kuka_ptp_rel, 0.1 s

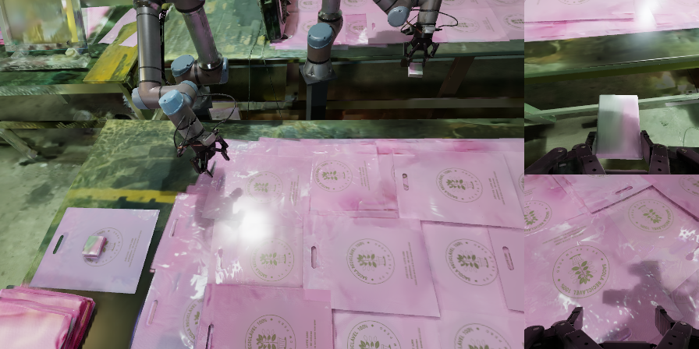R joints 76 -81 116 -141 -70 -231, 588 -247 143, 32 27 -91, 64 -77 0, 88. L joints 143 -89 126 -133 -115 -103, 253 699 121, 39 -17 -91, -41 -91 0, 57. Camera 1285 -136 1051, -57 3 -82, 21 97 -10

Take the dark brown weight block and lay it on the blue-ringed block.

R: PTP_REL {A1 2.66, A2 0.33, A3 -0.52, A4 0.27, A5 -0.02, A6 -0.16}
L: PTP_REL {A1 -3.58, A2 0.60, A3 -0.82, A4 0.56, A5 -0.05, A6 0.87}
L: GRIP(17.1)
